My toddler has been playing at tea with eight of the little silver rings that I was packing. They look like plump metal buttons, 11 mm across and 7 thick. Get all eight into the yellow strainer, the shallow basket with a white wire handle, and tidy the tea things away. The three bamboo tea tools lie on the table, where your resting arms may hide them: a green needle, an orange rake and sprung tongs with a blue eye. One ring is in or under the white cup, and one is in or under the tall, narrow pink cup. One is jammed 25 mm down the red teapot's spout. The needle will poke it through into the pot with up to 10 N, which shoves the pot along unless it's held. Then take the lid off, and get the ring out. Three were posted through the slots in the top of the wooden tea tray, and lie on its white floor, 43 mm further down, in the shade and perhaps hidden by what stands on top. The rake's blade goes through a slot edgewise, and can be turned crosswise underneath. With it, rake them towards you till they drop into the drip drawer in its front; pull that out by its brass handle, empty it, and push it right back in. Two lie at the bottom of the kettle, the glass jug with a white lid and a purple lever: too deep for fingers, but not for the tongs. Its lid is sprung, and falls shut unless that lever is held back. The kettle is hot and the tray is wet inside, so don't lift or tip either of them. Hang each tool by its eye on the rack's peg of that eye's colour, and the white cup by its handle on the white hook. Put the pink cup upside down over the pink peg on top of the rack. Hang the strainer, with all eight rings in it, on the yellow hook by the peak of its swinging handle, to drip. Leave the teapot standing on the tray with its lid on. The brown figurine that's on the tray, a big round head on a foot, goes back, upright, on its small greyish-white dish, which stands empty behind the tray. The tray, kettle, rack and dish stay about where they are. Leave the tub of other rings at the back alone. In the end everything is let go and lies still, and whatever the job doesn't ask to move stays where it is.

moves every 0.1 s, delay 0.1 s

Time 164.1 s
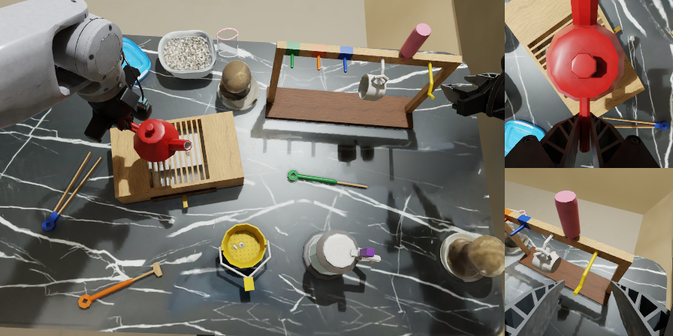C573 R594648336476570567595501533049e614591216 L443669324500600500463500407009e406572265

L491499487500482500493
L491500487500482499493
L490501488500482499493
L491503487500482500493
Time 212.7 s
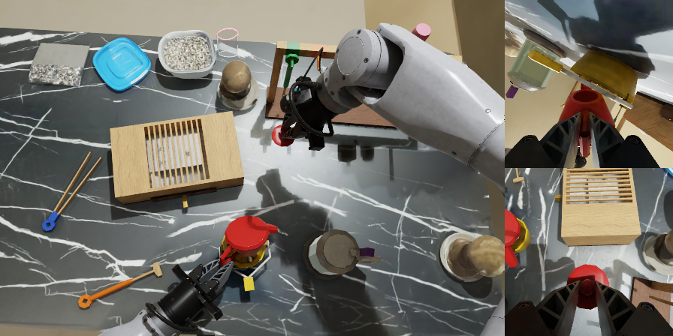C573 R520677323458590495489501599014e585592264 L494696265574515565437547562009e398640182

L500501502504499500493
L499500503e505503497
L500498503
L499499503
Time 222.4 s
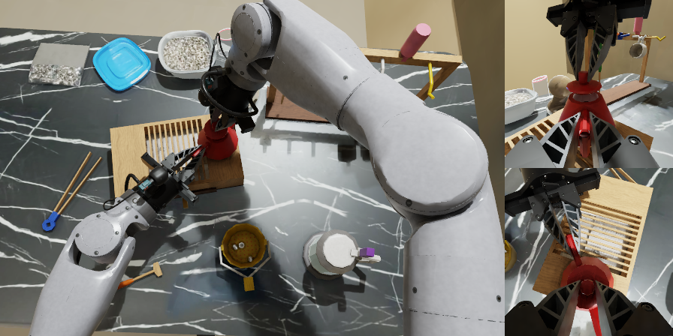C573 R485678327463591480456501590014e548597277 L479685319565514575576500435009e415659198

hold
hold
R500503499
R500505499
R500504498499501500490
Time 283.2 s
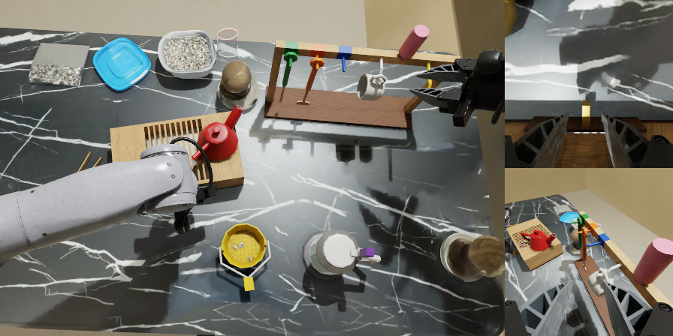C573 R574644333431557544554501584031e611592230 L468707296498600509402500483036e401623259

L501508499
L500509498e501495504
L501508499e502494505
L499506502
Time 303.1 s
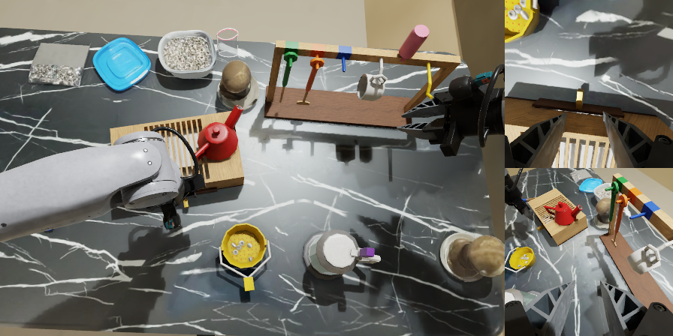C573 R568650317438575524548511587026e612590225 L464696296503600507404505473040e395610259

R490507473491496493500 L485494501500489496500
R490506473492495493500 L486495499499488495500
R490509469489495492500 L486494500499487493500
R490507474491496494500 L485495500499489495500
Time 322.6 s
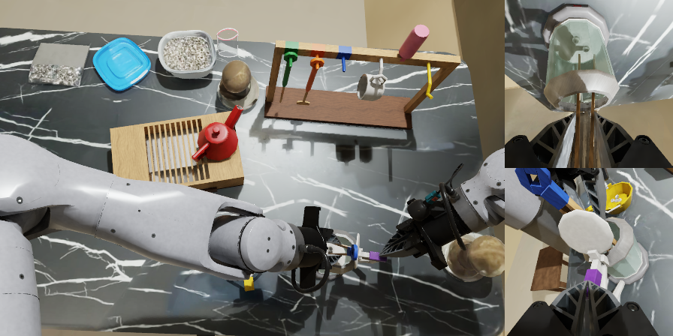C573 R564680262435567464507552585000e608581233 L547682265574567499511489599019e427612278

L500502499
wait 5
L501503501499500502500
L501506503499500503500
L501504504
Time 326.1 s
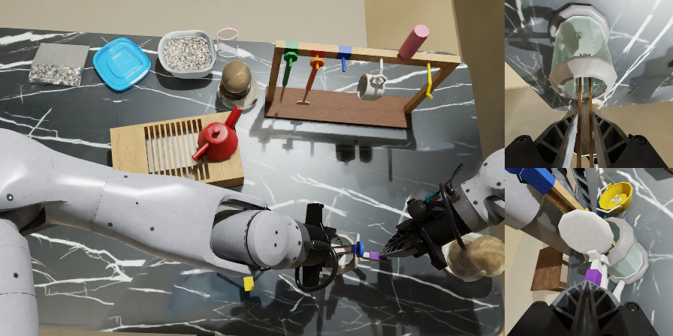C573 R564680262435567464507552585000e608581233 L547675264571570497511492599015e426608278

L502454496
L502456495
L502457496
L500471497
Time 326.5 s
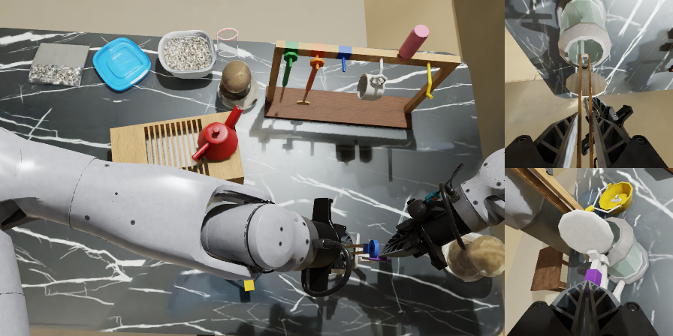C573 R564680262435567464507552585000e608581233 L547659263571570497511492599015e424601279

L498483498
L495493498
L493496498500502500500
L482504499500504500500
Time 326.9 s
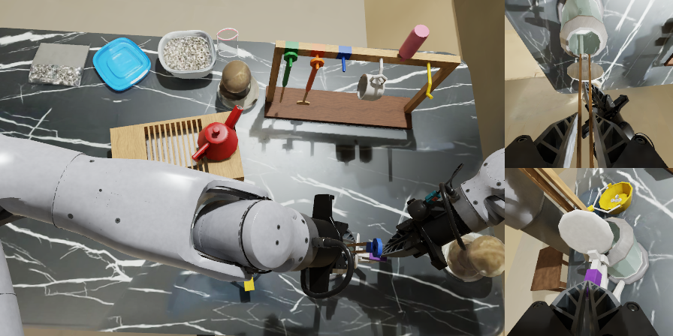C573 R564680262435567464507552585000e608581233 L545654263571570497512492599015e421598278

L472510501500505500500
L471511502499503500500
L471511502499503500500
L469512500498504500500
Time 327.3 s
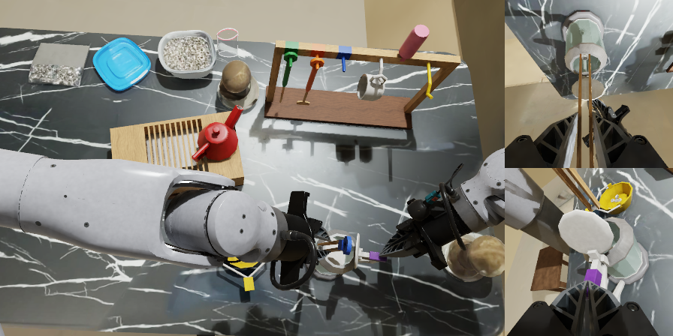C573 R564680262435567464507552585000e608581233 L535658264571570493518492598015e412597273

L468513502498504500500
L468513502499504500500
L468513503499504500500
L468513503499503500500
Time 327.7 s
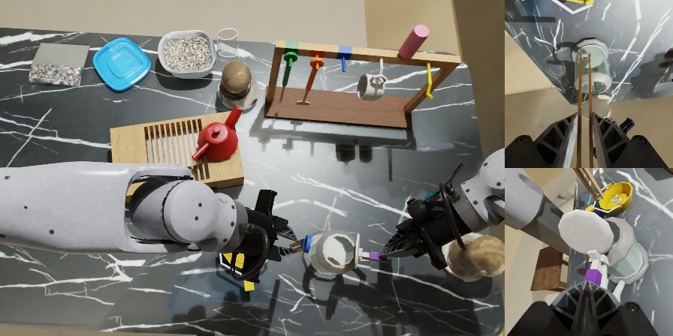C573 R564680262435567464507552585000e608581233 L521664265570570486524495597015e401596266

L468514505499503500500
L468514504499504500500
L469513505499503500500
L477516504499502500500
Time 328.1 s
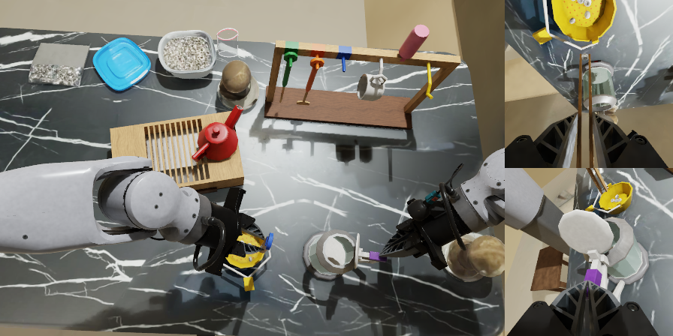C573 R564680262435567464507552585000e608581233 L508671267569570481530496595015e394596260

L486518503
L491517500499501500500
L496514499
L500512499
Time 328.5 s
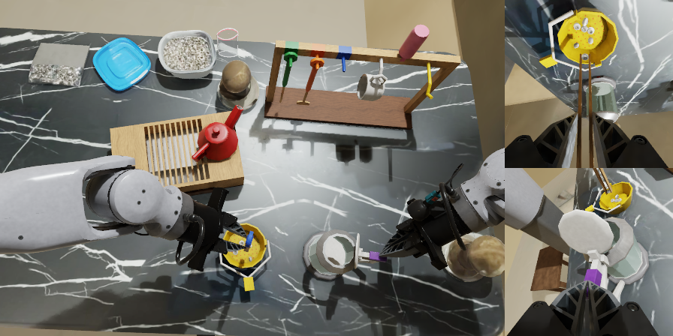C573 R564680262435567464507552585000e608581233 L502678268568570479531497595015e391597257

L502509498
L502507498
L503506499
L503506499
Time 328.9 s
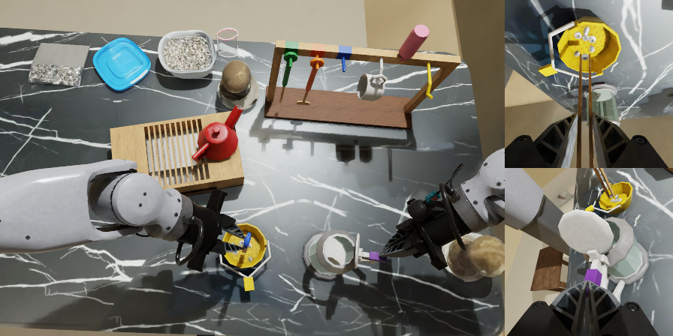C573 R564680262435567464507552585000e608581233 L501682268568571479531498595015e392599258

L503505499
L502505499
L502502499
L503500499
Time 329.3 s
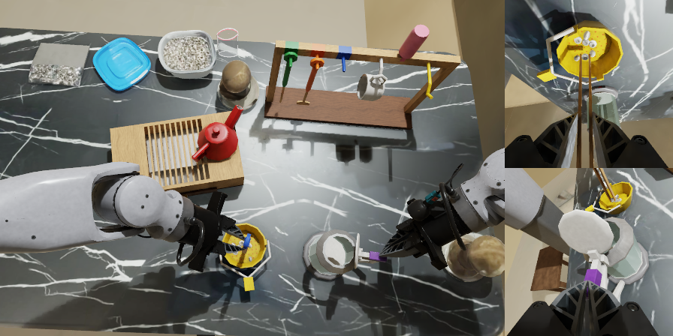C573 R564680262435567464507552585000e608581233 L501685268568571479531498595015e393600259

L503498500
L503498500
L503498499
L503497499
L503497499
L503497499
L503497499
L503497499
L503497499
L502498499
hold
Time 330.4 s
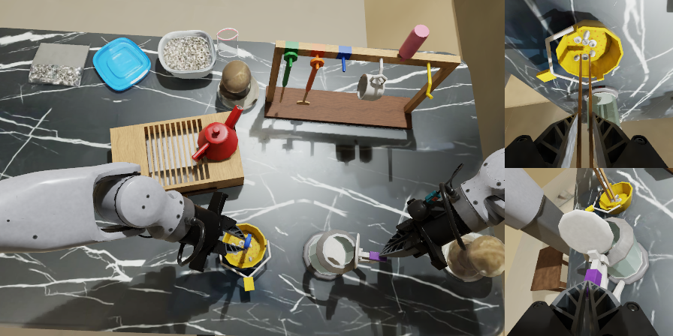C573 R564680262435567464507552585000e608581233 L501685268568570479532498595015e393600259

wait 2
L500503500
L500505500
L500508500
L499509501
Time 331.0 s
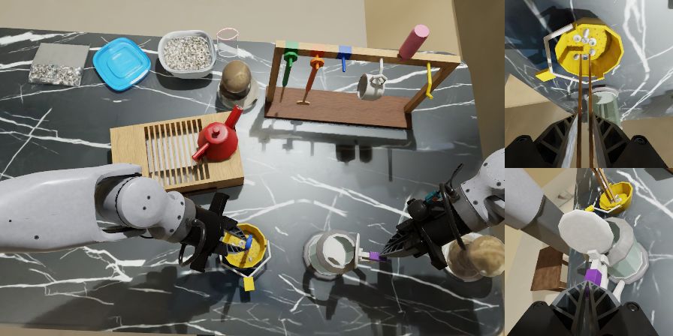C573 R564680262435567464507552585000e608581233 L502685268568570479532497595015e393601259

L499510500
L499510500
L498506500500500500514
L498503501
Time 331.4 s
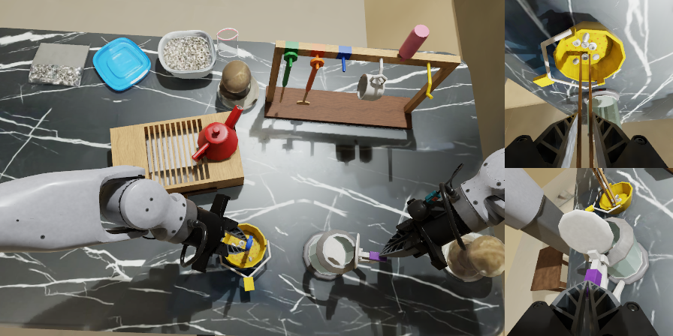C573 R564680262435567464507552585000e608581233 L502688268568570479532497595018e394602260

L498502501500500501496
L498502501500500501490
L498502500500500501494
L498502500
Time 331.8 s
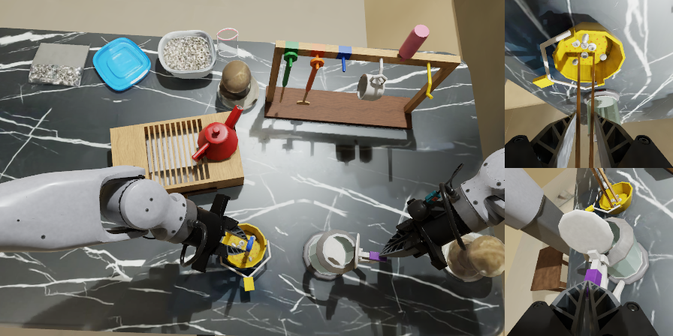C573 R564680262435567464507552585000e608581233 L502689268568570479532497595019e394602260

L499502500
L499502500
L498502500
L498502501
L498502501
L498502500
L498502500
L498502501
L498502501
L498502500
L498502500
L498502501
L498502501
L498502500
L498502500
L498502501
L498502501
L498502500
L498502500
L498502501
L498502501
L498502500
L498502500
L498502501
L498502501
L498502500
L498502500
L498479501
L498456501
L507454503500498500500
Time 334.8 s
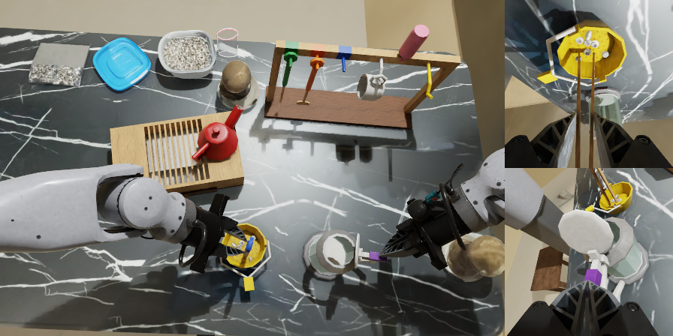C573 R564680262435567464507552585000e608581233 L502683267568570478532498595019e394600260

L514465503
L523476500501497501500
L531481500501497502500
L531485497500498502500
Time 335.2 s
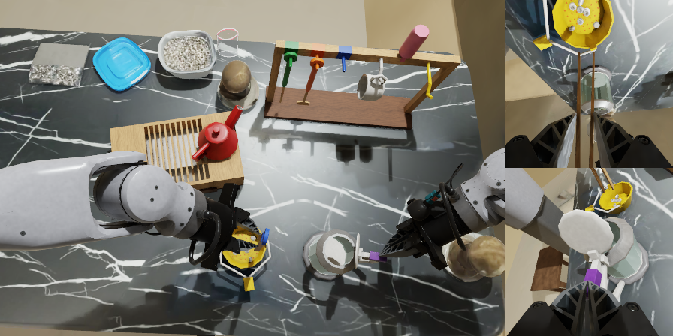C573 R564680262435567464507552585000e608581233 L509670268568571482527498596019e394595260

L531485499500497502500
L532485498500497502500
L534485497500498502500
L521491498
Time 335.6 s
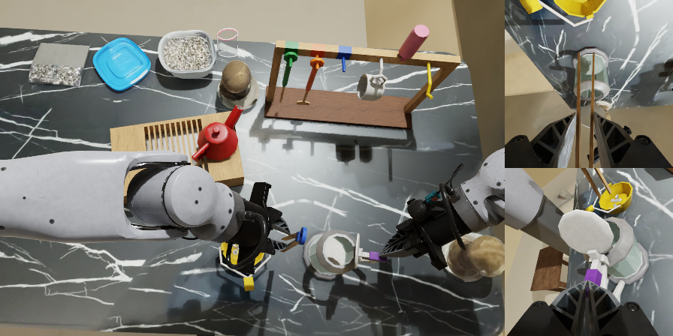C573 R564680262435567464507552585000e608581233 L522664267566573485522500597019e403594268

L521491500501498501500
L527489502500496502500
L534485498500497502500
L521491500
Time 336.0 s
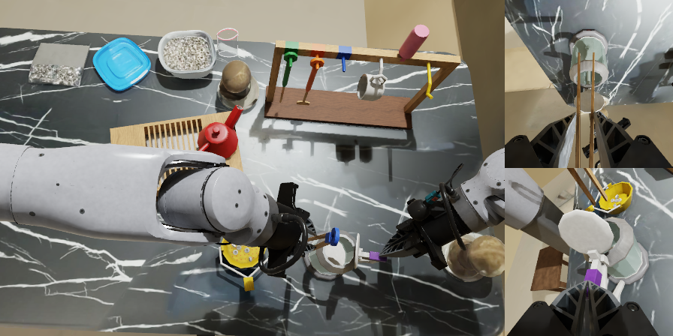C573 R564680262435567464507552585000e608581233 L531660267565575487519500598019e411594273

L521491499500498501500
L527489502500496502500
L534485499500497501500
L521491499
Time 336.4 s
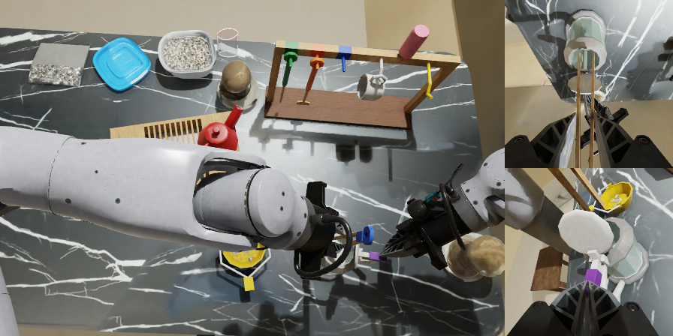C573 R564680262435567464507552585000e608581233 L543654266564576491514500599019e423594278

L511497500500499501500e514487504
L507501502e512484503
L506503503
L503506502
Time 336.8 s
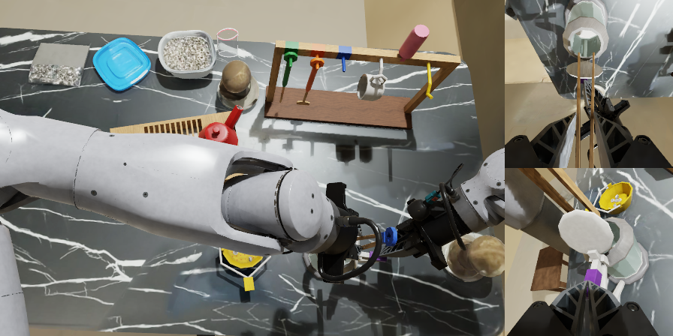C573 R564680262435567464507552585000e608581233 L548653265564577491513500599019e430591280

L500517501
L498527501
L495536500e503511501
L495538500e503512501
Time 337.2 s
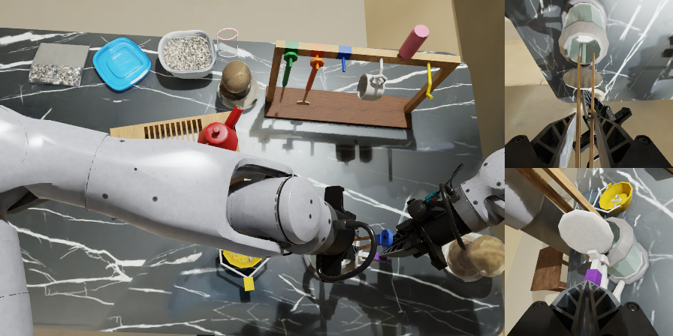C573 R564680262435567464507552585000e608581233 L548660265564576492513500599019e431593280

L496525500
L496522499
L497524501
L496527500
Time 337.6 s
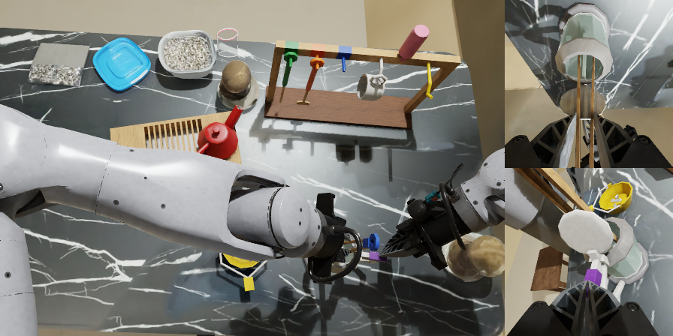C573 R564680262435567464507552585000e608581233 L547670265564577492513500599019e432597281

L498515500
L498512500
L498513501
L497514500
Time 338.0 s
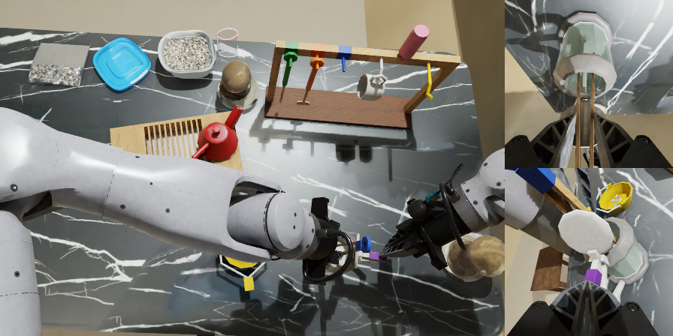C573 R564680262435567464507552585000e608581233 L547675265564577492513500599019e432599281

L498511501
L499510501
L499510501
L498510500
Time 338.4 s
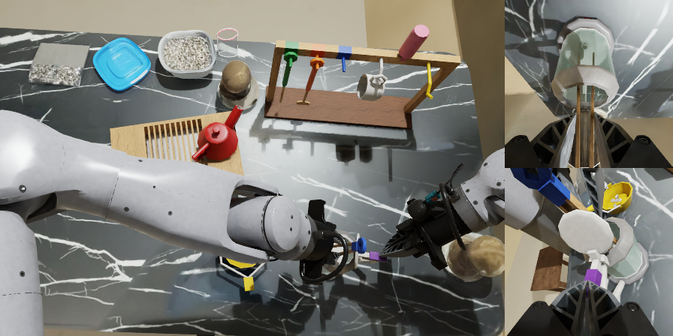C573 R564680262435567464507552585000e608581233 L546680265564577492513500599019e432602281

L498509501
L498507501
L499504501
L499502500
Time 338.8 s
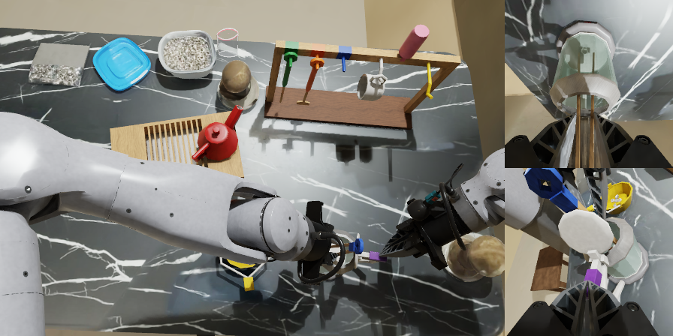C573 R564680262435567464507552585000e608581233 L546682265563577492513500599019e433603280

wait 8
L500503501499499500500
L500506500498499500500
L500506500
L500505500
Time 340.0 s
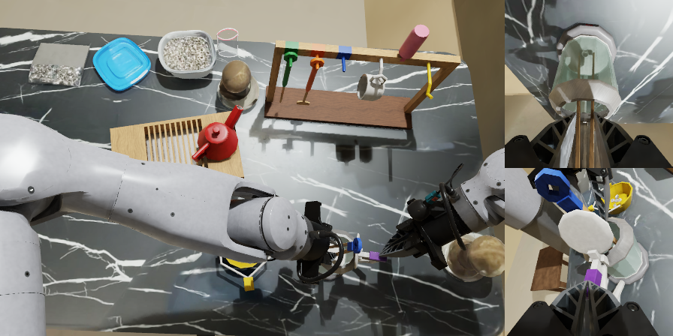C573 R564680262435567464507552585000e608581233 L545684265563577491511502599019e433604280

L500506499
L500504499500500500494
L500502499500500500494
L500502499500500501495
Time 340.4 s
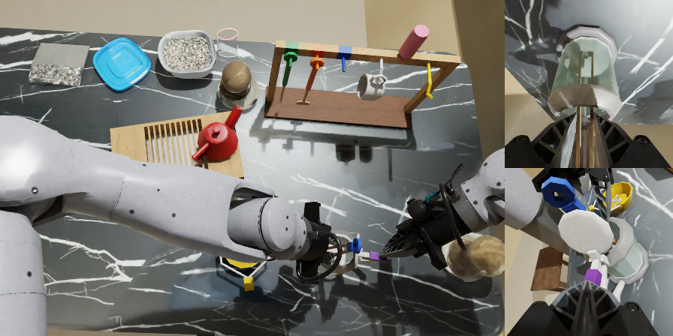C573 R564680262435567464507552585000e608581233 L546686265564577491511502599017e433605280

hold
hold
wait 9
L501484500
L503467501
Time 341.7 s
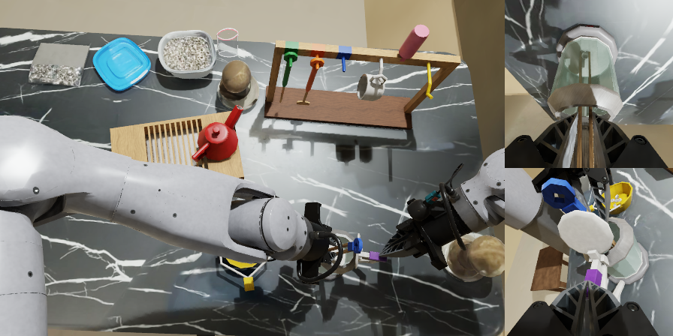C573 R564680262435567464507552585000e608581233 L545685265563577491511503599015e433604280

L507454502
L506455503
L506455502
L505455502
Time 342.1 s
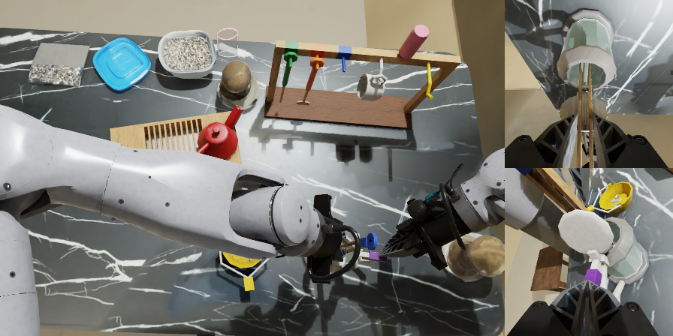C573 R564680262435567464507552585000e608581233 L547669265562578491511503599015e432597281

L505458501
L504462501
L501476501
L498488501
